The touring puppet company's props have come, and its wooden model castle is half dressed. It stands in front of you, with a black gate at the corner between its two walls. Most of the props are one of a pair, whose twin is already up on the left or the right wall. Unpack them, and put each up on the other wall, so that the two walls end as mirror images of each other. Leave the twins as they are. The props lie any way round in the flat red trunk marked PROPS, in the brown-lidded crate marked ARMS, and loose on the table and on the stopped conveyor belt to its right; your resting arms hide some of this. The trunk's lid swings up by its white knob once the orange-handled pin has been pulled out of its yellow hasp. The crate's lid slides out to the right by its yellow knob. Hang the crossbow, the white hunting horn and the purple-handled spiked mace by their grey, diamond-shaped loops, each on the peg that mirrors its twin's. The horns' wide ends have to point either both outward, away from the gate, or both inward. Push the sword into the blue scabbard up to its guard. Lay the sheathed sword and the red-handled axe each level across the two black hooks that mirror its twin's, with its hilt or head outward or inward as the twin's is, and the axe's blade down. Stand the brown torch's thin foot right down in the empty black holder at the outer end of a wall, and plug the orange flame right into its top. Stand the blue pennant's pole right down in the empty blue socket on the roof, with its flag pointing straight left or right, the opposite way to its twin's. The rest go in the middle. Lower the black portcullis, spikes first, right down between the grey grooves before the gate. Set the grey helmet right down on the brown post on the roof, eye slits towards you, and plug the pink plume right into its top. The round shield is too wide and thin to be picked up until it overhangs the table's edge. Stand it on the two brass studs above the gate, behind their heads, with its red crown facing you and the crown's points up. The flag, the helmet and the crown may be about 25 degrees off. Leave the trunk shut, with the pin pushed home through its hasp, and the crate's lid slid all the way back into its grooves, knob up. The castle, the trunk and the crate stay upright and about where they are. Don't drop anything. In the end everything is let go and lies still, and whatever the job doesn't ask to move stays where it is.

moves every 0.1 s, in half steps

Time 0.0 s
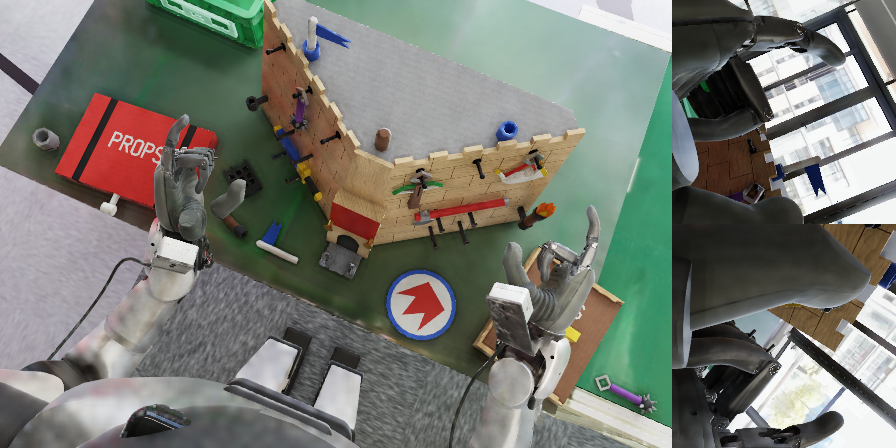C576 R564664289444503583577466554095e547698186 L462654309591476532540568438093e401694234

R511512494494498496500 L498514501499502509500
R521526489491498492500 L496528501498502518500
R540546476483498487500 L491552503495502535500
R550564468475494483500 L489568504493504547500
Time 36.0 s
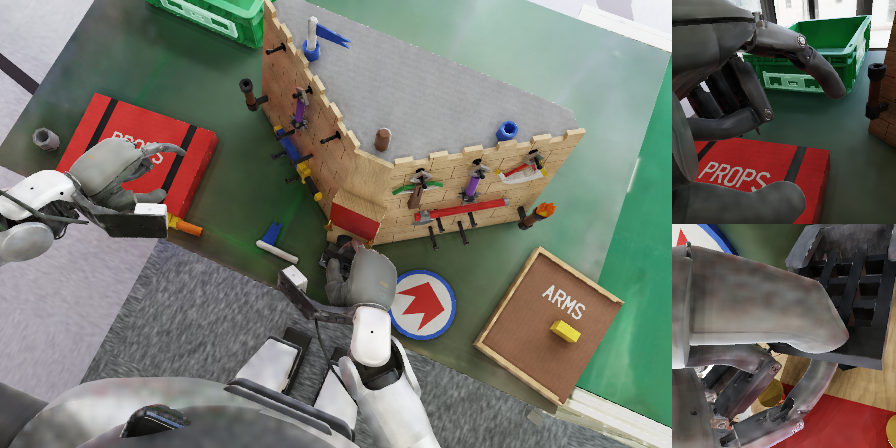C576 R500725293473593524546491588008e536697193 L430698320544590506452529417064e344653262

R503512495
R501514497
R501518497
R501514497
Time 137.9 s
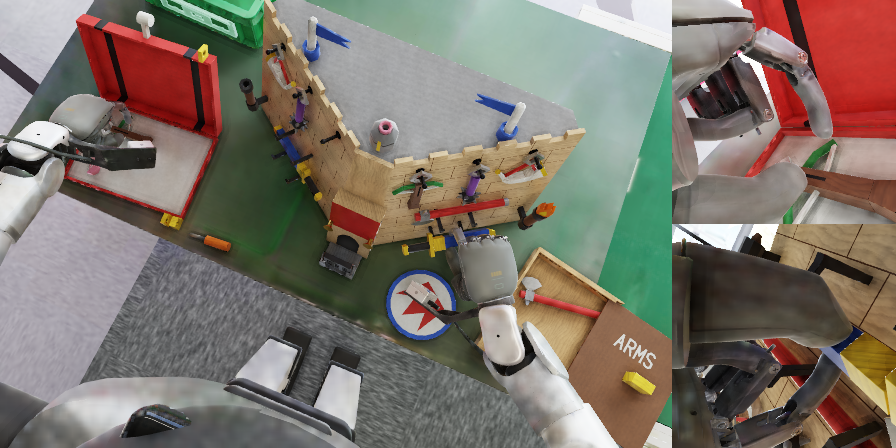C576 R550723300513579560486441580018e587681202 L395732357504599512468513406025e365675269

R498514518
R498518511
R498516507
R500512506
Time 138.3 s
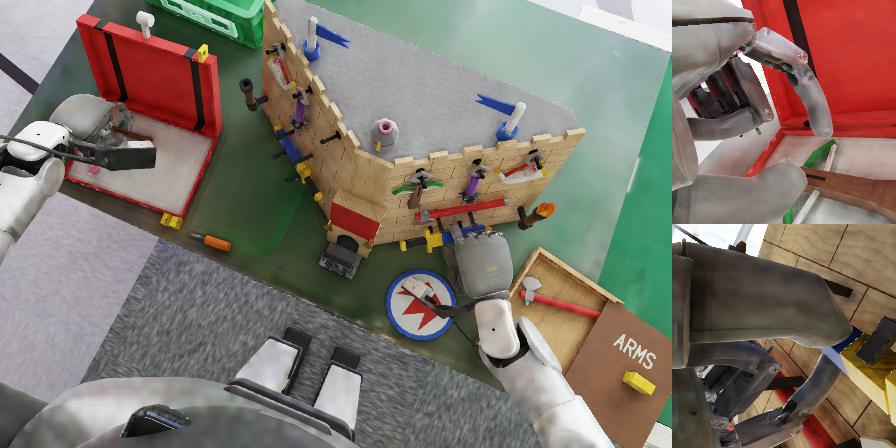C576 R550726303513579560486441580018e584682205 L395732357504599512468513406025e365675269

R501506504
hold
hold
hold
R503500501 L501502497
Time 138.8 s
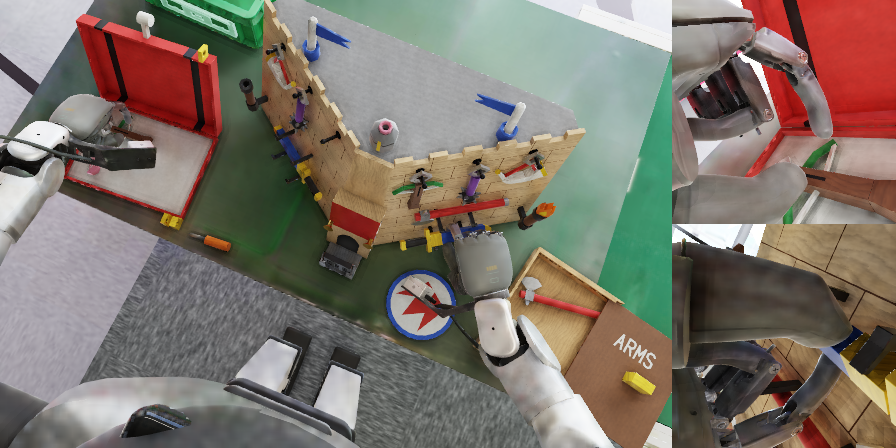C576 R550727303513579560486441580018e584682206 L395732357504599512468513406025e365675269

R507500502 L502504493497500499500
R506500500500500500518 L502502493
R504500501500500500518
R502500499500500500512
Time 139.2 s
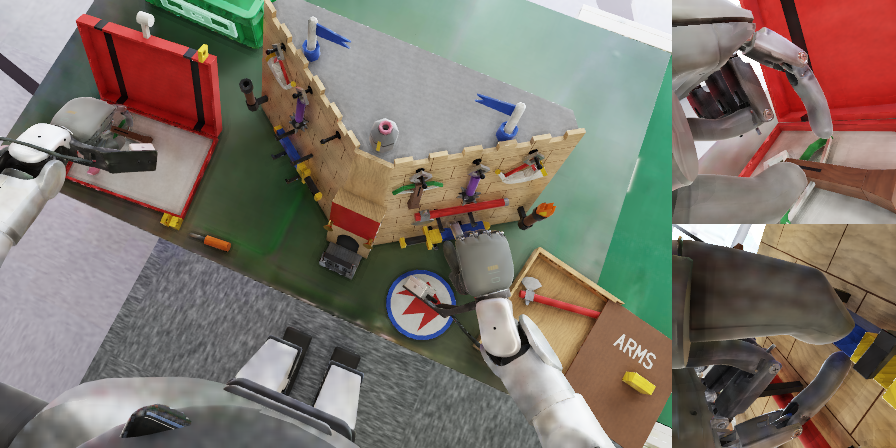C576 R550727303513579561486441579027e584682206 L395733356504599511468512406025e365675268

L497498503
L497498503
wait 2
R503502497
R503502495
R501502496
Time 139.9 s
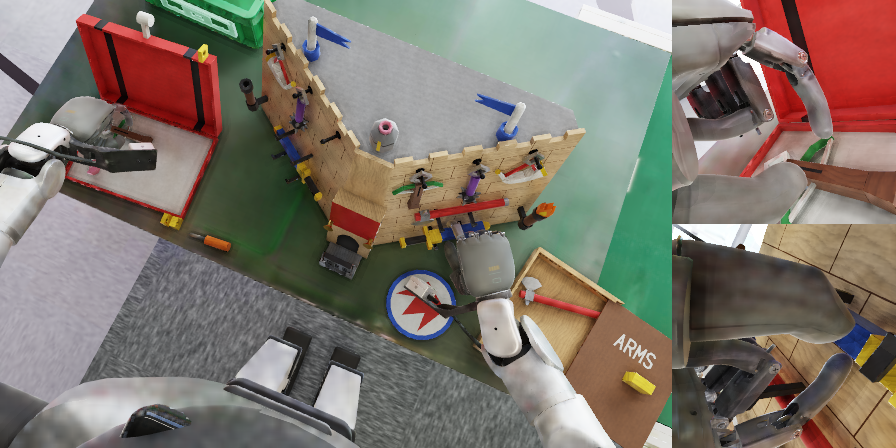C576 R551727303513578561486441579028e584682206 L395733356504599511468512406025e365675268

R501502496
R499494492
R497486486
R496482482
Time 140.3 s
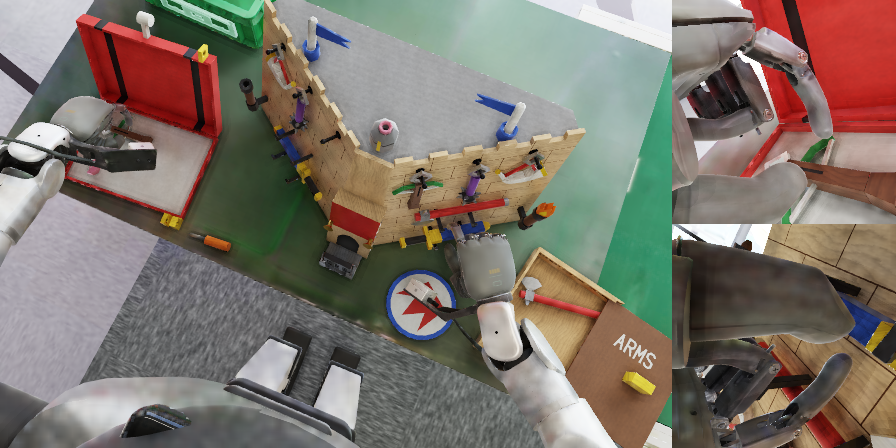C576 R550725301513578561485441579028e586681204 L395733356504599511468512406025e365675268

R497478480
R497478480
R498478482
R499488490
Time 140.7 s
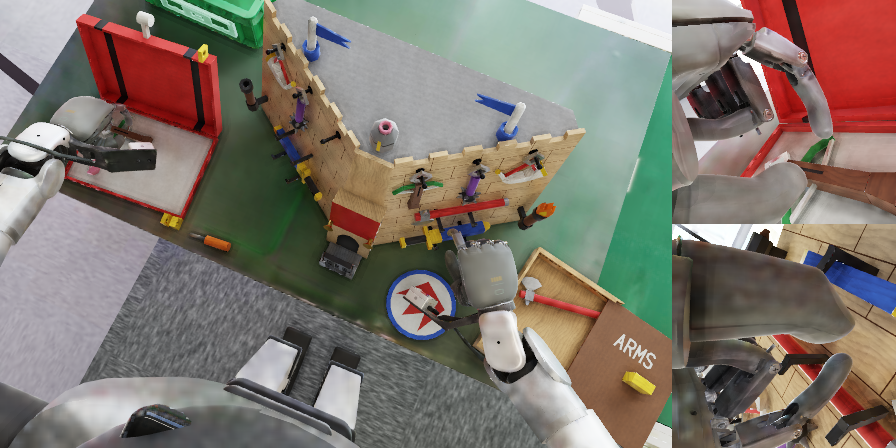C576 R549721297513579561485441579028e589680200 L395732356504599511468512406025e365675268

R501496497
hold
hold
L500512500
L501524502
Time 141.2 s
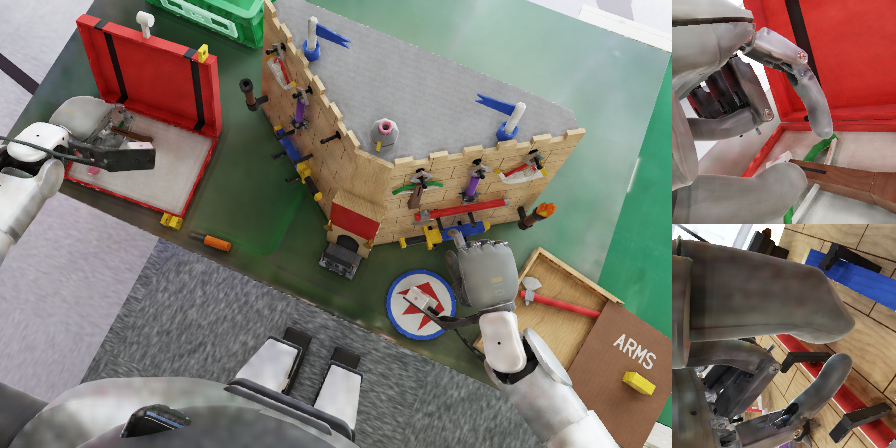C576 R549720297513579561485441579028e589680200 L394734357504599512468512406025e365675269

L506532500
L509534501
L509528501
L508522499
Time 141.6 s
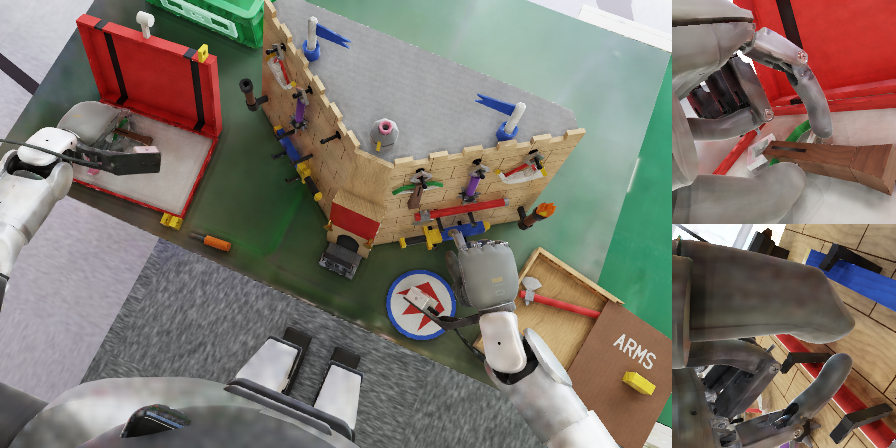C576 R550720297513579561486441579028e589680200 L395739357504599511468512406025e369677271

L507514502500502500489
L508508506500502500489
L508504504500500500480
L506502500500500500484
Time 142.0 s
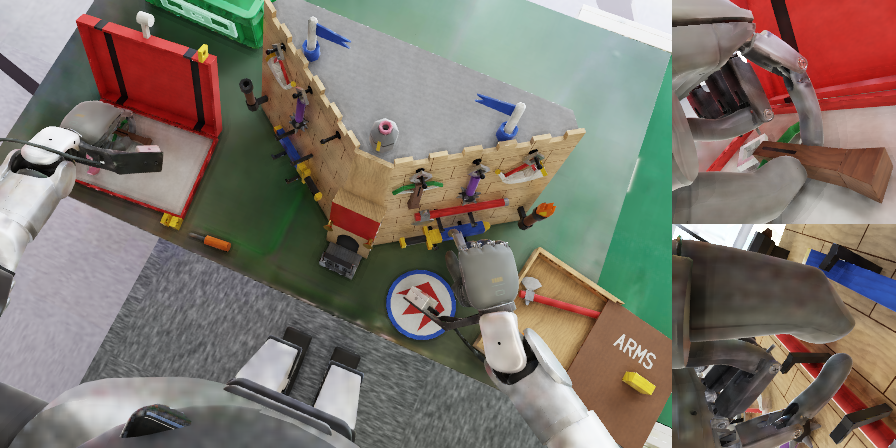C576 R550720297513579561486441580028e589680200 L395740358504599512468512406011e371677272

L506504498500502500493
L506504498500502500493
L506504498500500500493
L505486496
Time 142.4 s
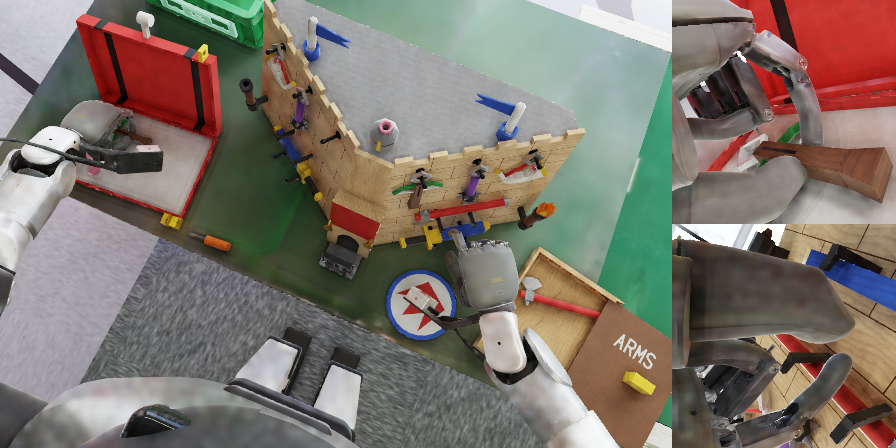C576 R550720297513579561486441579028e589680200 L395740358504599512468512406011e371677272

L505470496
L498464501
L497468499
L499482498
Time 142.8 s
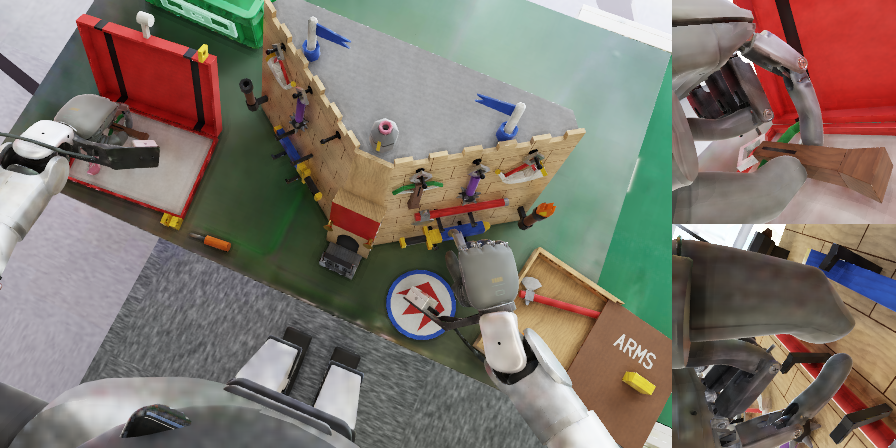C576 R550720297513579561486441579028e589680200 L396734358504599512468512406011e367675270

L499496498
hold
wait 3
R509504490495502504500 L515492493504510501493
R521506480490506508500 L527486487510518503493
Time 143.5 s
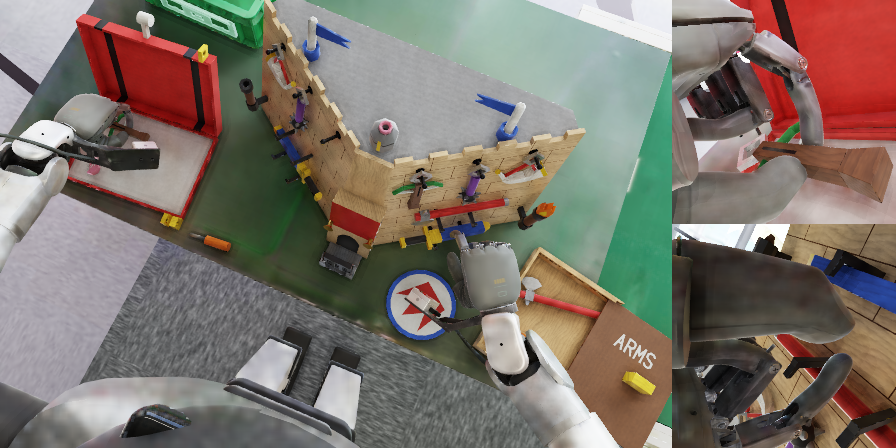C576 R551721296512580558488443581028e590679198 L397732357504599514464514408011e366675269

R535508465483510512500 L547476478516532505493
R542510454480510515500 L566468469521544506493
R555514439473514520500 L582460462528552507493
R564514428466518524500 L590454459530556509493
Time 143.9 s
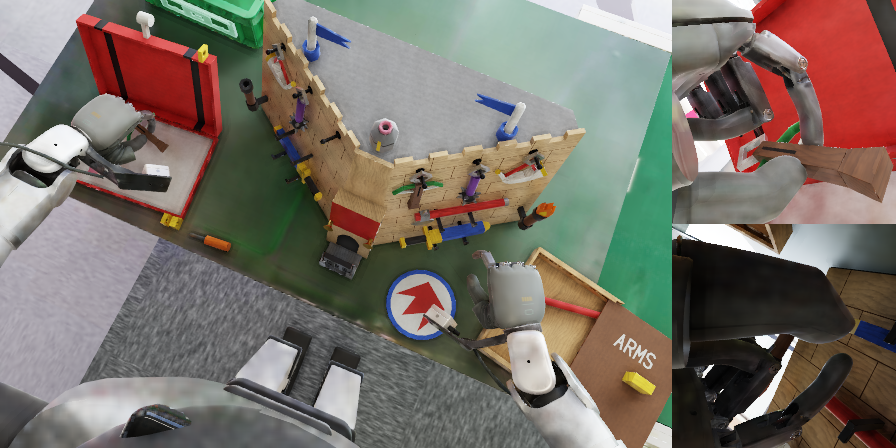C576 R561723285505591542504458591028e596675189 L412724351507595530436527428011e363674268

R570514421464520525500 L595454457532556508493
R574516418462522525500e531458435 L596450459532556506493
R573522416462522524505e524458441 L597448457532558506493
R569526417462522524505 L594446460534556507493
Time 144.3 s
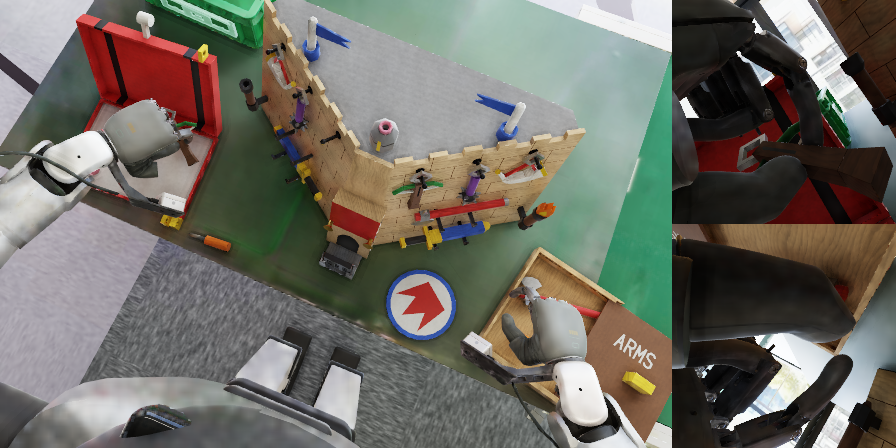C576 R575726271494598519523483596030e602667178 L429715343516588545414535463011e362672269

R558526430465520520500 L595448457534556506493
R548526442468520519500 L597446457534556506493
R530520463479514513500 L599444456535556505493e517478551
R518514477488508508500 L598442454535556503493e522472560
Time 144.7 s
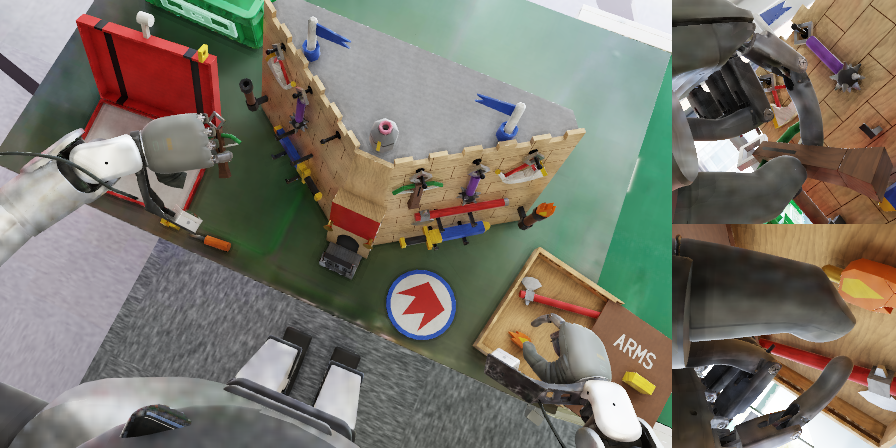C576 R585732258480598498538510592031e605660173 L452703333536574556407534515011e367670278

R506506492493504504500 L591444457536556507493
R503502497 L593444456538556506493
L595444455537554504493
L593446456535554505493e558468565
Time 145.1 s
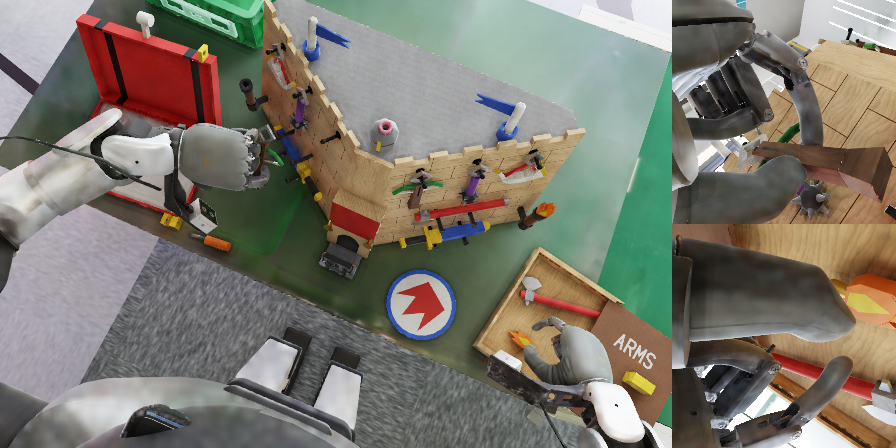C576 R586733257479598495539513591031e605660173 L470693323556562556421520558011e375667288

L577454465529548505493e552458565
L560462478527538506493
L540476487518526504493
L528486490511520502493
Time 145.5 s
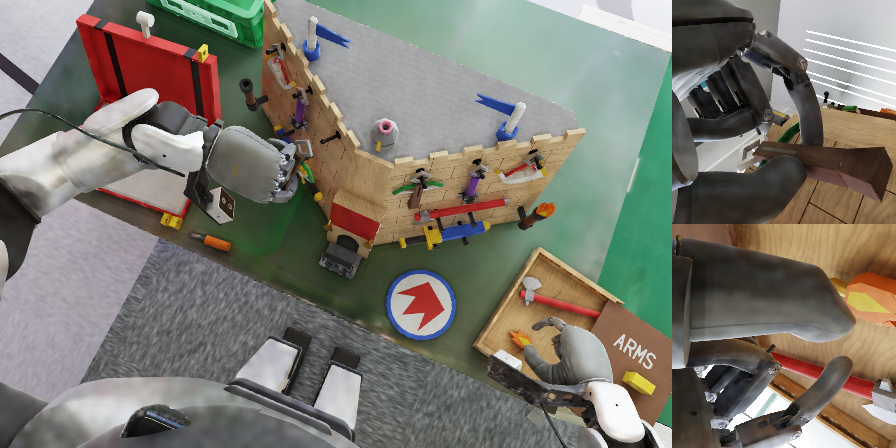C576 R586732257479598495539512591031e605660173 L481687318566555550436507577011e384662297

L514496497505510503493e511474521
L506498498e501478515
L497500503
hold
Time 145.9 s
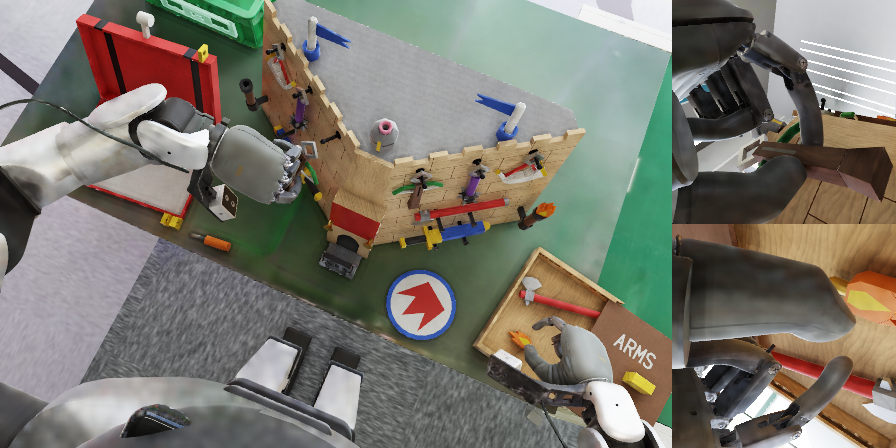C576 R586732257479598496539512591031e605660173 L482686318568555548439505579011e386659299

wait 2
R498504501500506500500 L509502508
R496506499500514500500 L520504514499504498493
R490510497501518502500 L528504514
R488512496501518502500 L527504512e527474523
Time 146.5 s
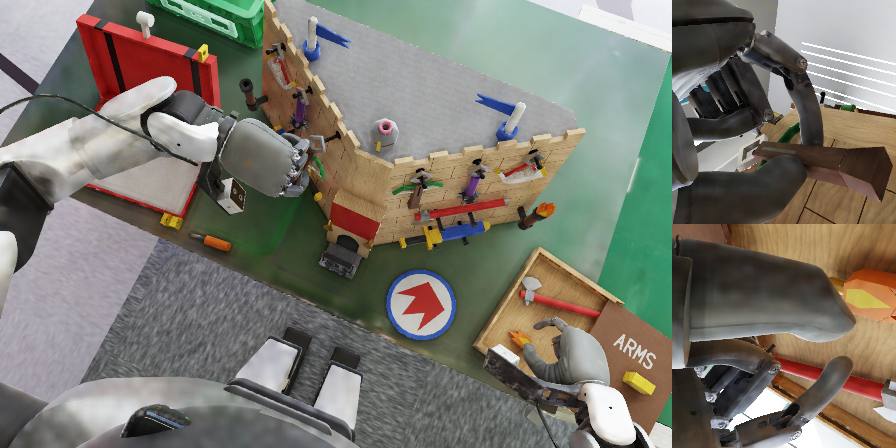C576 R586733257479598499548511587031e604661172 L486687320569554547441506580011e390658301

R489512498498518501500 L525502511e521466525
R489512498498518501500 L519502513
R487520498499510503500 L515506506
R484530497 L509510501
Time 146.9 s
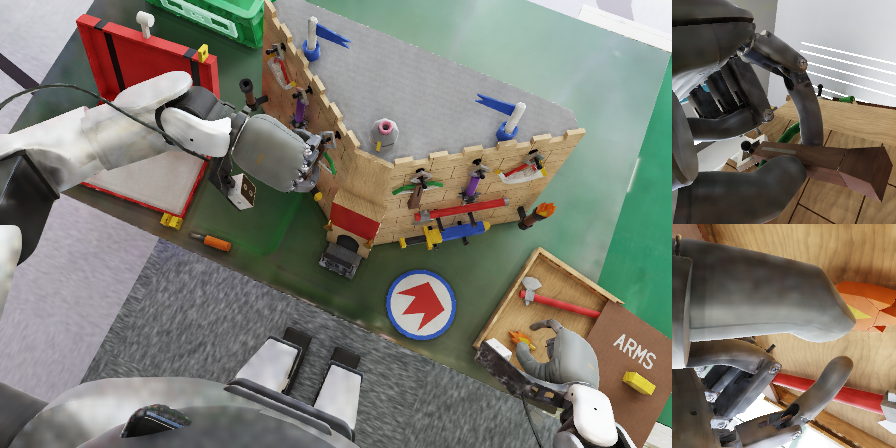C576 R584736258479598501557512582031e602665172 L489688323569554547441506580011e393655304

R490532497e479528494 L504508499e503482509
R490528495e478526493 L501504497e501478510
R495518497500502500492
R498512501500500500492
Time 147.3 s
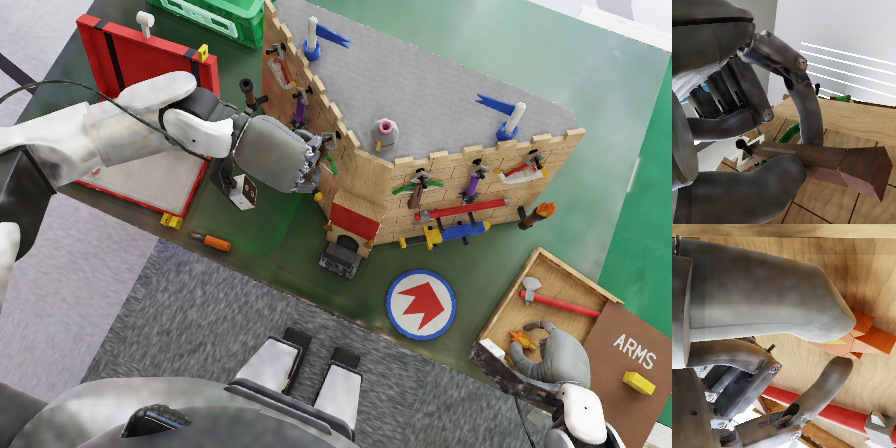C576 R583740258479598501557512582029e599669172 L490688322569554547441506580011e394652305

R501506502498500501471
R500504500498500501474
R498502501500500500483
R498502501500500500483
R498502501500500500483
R497484499
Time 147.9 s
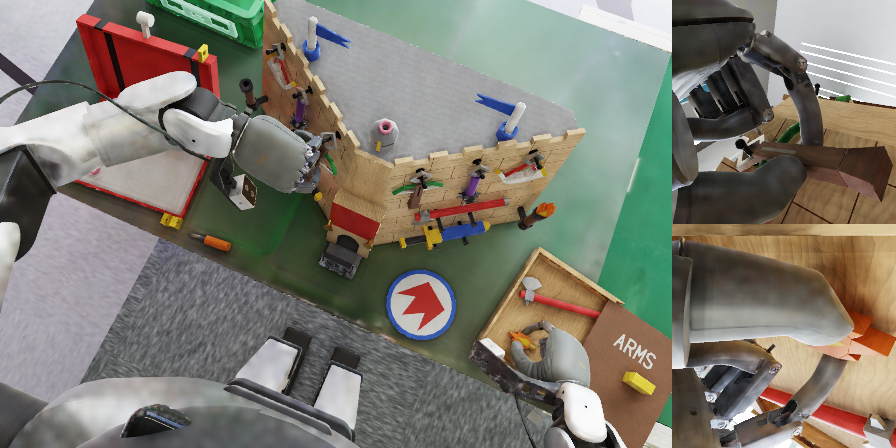C576 R583740258479598500557512581020e599668172 L490688322569554547441506580011e393652305

R499468498
R502464499
R499470498
R497484499e498498488
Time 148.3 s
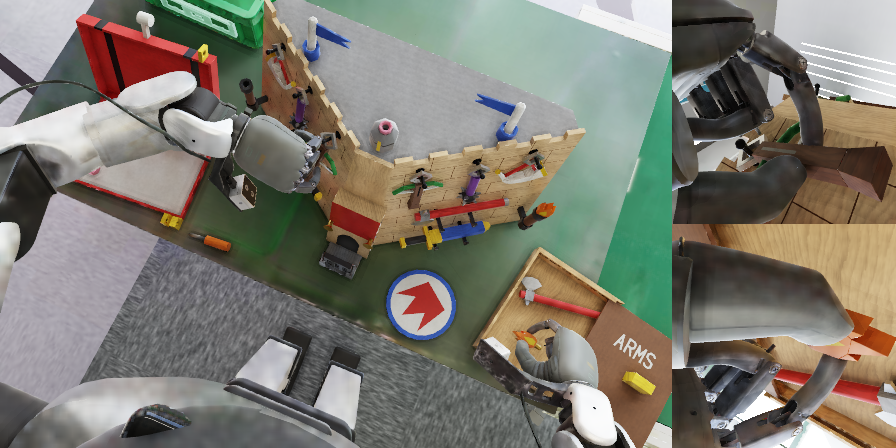C576 R584733258479598501557512581020e602665170 L490688322569554547441506580011e393652305

R499496498e492506490
R494504496
R495504497
R495504497
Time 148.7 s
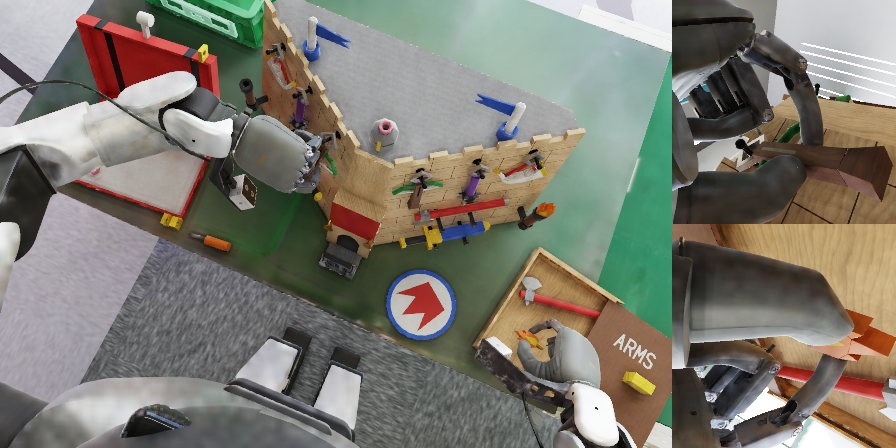C576 R583733258479598501557512581020e601666169 L490688322569554547441506580011e393652305

R495504497
R497504497
R497502497
R497502497
R497502499
R497504499
R497504499
R497504497
R497502497
R497502499
R497504499
R499504498
R499504498
R497502499
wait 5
R489490504504496505490 L500500500500500500524
R477478508507494508490 L500500500500500500524
R462458517515488514490 L496500501500500500514
